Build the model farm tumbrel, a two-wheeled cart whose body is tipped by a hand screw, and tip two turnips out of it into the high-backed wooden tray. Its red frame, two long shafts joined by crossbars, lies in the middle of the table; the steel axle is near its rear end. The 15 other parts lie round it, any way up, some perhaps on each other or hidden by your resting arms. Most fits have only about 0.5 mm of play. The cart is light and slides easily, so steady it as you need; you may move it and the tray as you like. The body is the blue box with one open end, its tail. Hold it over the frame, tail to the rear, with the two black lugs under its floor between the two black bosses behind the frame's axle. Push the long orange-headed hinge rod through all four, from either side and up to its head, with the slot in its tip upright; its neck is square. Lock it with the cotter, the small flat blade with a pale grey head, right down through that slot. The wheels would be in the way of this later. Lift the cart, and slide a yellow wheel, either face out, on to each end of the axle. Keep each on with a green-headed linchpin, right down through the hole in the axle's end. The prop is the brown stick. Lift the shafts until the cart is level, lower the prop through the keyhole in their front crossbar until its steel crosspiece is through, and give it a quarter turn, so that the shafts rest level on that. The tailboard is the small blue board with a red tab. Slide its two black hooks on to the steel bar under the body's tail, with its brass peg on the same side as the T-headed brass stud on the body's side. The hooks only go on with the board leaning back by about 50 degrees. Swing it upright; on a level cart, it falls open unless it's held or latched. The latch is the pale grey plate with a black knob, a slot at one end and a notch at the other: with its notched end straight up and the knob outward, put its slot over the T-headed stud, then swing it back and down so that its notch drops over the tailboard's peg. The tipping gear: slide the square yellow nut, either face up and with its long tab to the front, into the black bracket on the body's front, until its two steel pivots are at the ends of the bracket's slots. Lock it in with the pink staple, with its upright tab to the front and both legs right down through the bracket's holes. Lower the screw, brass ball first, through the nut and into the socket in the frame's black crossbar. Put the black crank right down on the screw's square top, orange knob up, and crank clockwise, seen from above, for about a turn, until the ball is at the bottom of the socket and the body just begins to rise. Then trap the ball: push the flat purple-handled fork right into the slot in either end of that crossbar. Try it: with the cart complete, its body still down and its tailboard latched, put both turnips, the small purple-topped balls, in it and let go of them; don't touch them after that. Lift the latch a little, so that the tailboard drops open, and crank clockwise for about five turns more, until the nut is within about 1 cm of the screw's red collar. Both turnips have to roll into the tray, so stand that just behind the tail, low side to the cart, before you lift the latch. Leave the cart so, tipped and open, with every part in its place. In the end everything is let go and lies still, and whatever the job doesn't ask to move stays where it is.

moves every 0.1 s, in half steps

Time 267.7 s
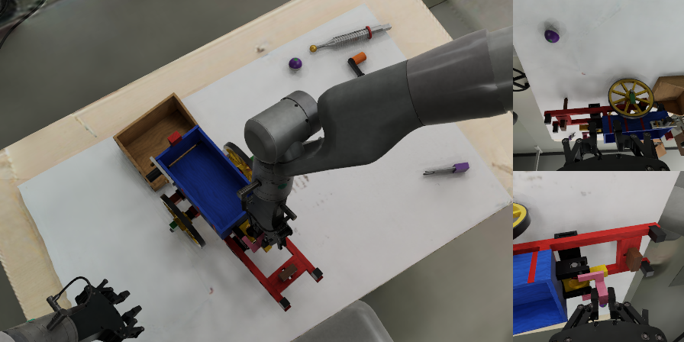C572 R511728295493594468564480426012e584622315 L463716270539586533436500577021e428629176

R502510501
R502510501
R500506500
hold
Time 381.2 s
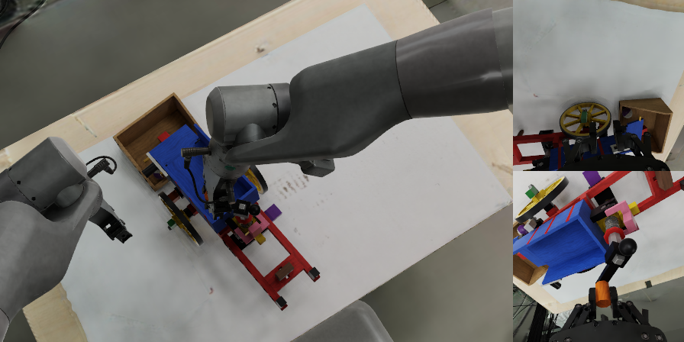C572 R492706307477597492518496402017e578604308 L454717301505600506436499577021e440619228

R537502558
R553500545
R562498529499502497490
R568498503e568510512
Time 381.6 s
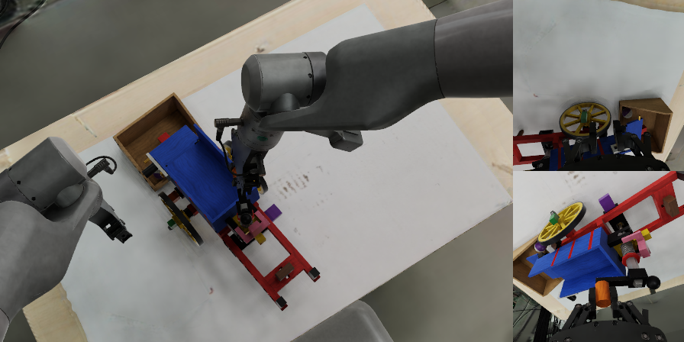C572 R503706315478597492517496402017e586604309 L454717301505600506436499577021e440619228

R565496487e575514511
R552496461
R544496449
R525496437496500499490
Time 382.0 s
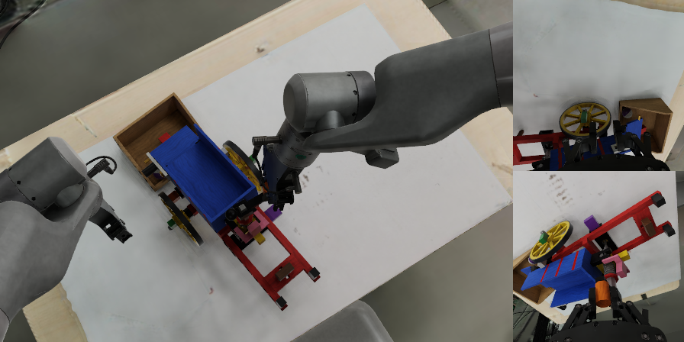C572 R513706307478597491516495401017e597605310 L454717301505600506436499577021e440619228

R509496433
R486496437
R470498441
R449500456
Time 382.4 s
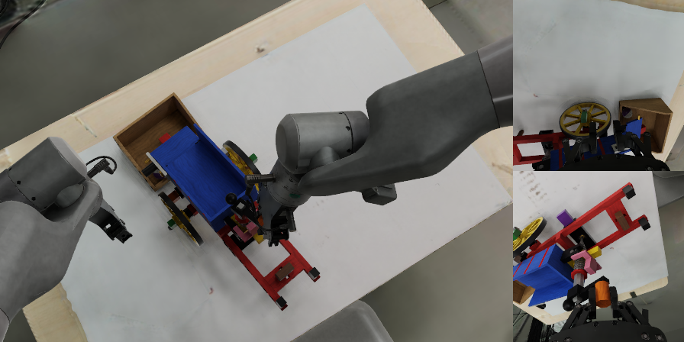C572 R510705295479597490516494401017e593603309 L454717301505600506436499577021e440619228

R437502469498498499490
R432504492
R431504511e427498488
R440506532499500497490e438500488
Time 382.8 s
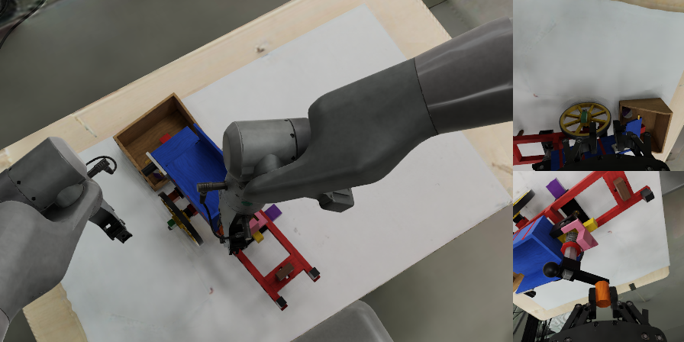C572 R496706294479597489517492402017e580604308 L454717301505600506436499577021e440619228

R450506549
R469508563
R484508567
R510506566
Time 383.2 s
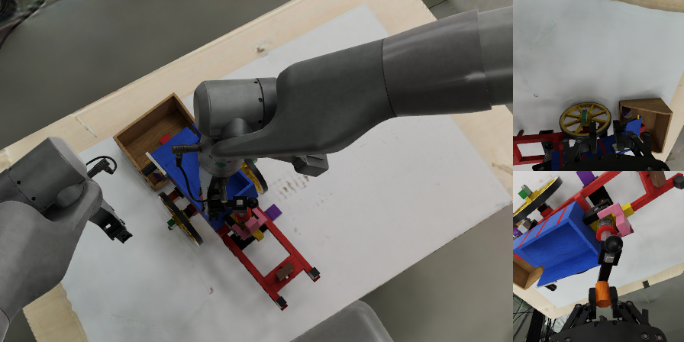C572 R491707307480597489517492402017e575606308 L454717301505600506436499577021e440619228

R526506564
R546502553498502499490
R555500539
R537500521
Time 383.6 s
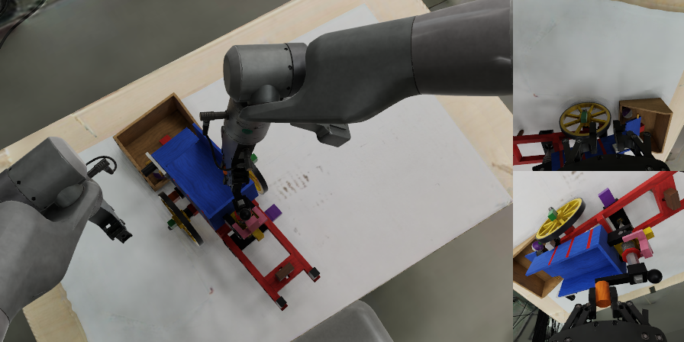C572 R499707316480597488517492402017e581606310 L454717301505600506436499577021e440619228

R535498503
R541496495498500499490
R542496497e545506507
R525498497e529512507
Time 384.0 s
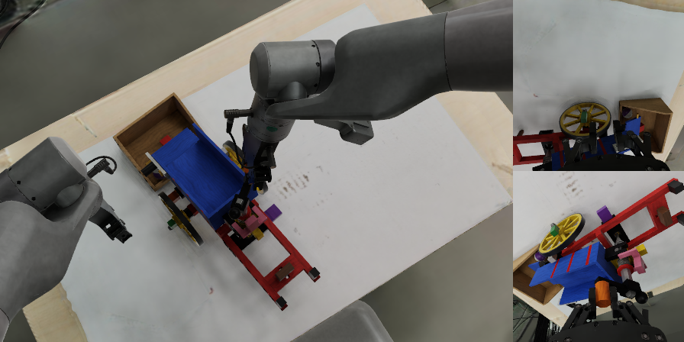C572 R506707316481597488517491402017e588605310 L454717301505600506436499577021e440619228

R515498489
R515498484
R515498484
R513498488
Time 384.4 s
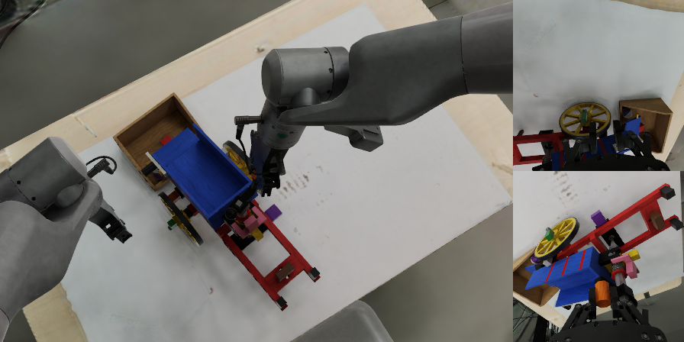C572 R509706313481597488517491402017e592606310 L454717301505600506436499577021e440619228

R513498490
R510498491
R510498491
R510498491
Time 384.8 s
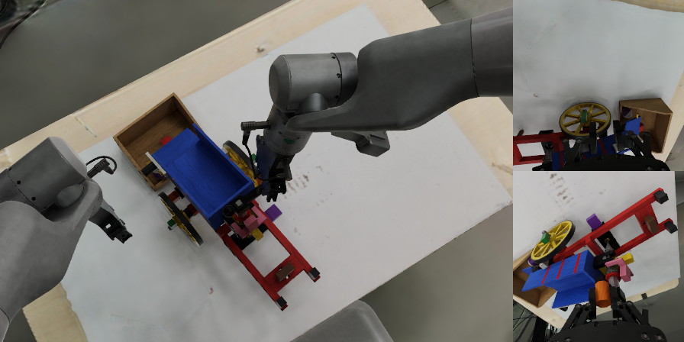C572 R511706311481597488517491402017e594605310 L454717301505600506436499577021e440619228

R509498495499500497490
R505498498
hold
hold
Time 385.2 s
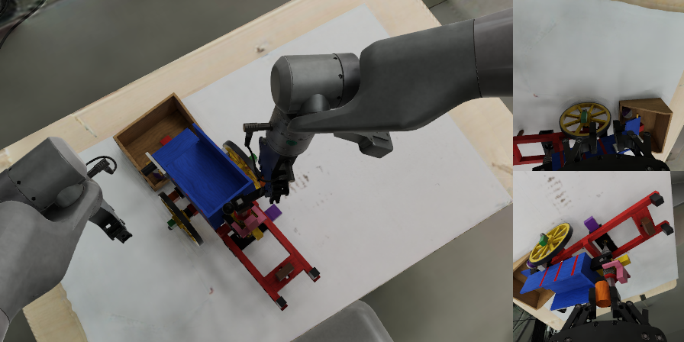C572 R512706311482597487516490402017e594605310 L454717301505600506436499577021e440619228

hold
R505498472
R509494445
R496494434
